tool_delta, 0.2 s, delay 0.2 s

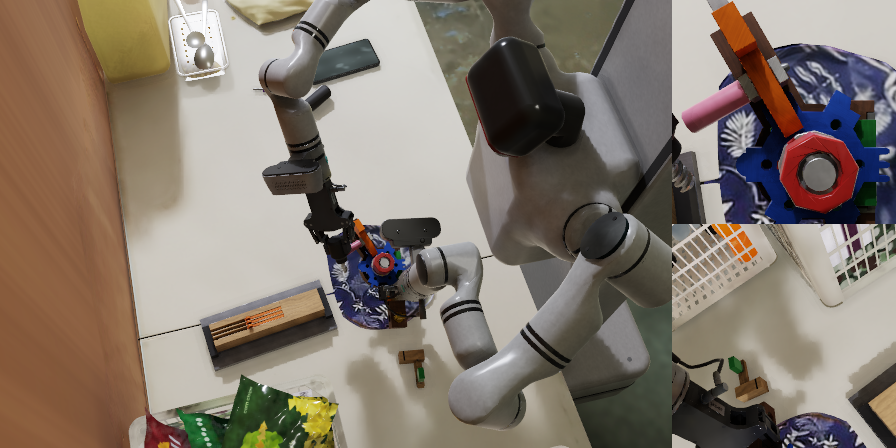R 1 1233 584, 26 81 -53, -90 40 16, 32. L 111 1327 523, -14 96 23, 99 12 10, 29. Camera 1385, 0 89 45, 100 0 0

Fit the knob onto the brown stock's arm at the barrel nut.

R519492528511505472468 L497491498510514531471
